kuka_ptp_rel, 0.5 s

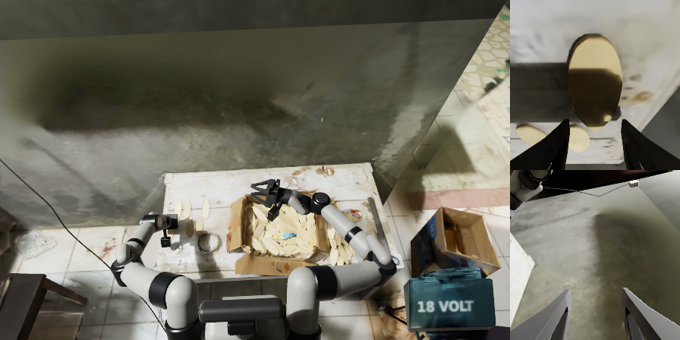R joints -38 62 -41 -111 -17 -43 0, 450 -40 366, 27 96 -1, 20 -5 98, 42. L joints -45 47 -61 -63 -99 -30 -6, 509 357 18, 43 1 -90, -2 100 0, 43. Camera -128 -41 1332, 57 -1 -82, -4 -100 -2

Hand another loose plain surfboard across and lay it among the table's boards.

R: GRIP(43.5)
L: PTP_REL {A1 -5.08, A2 7.16, A3 -3.71, A4 -9.93, A5 6.65, A6 -1.83, A7 -3.97}
L: GRIP(43.6)
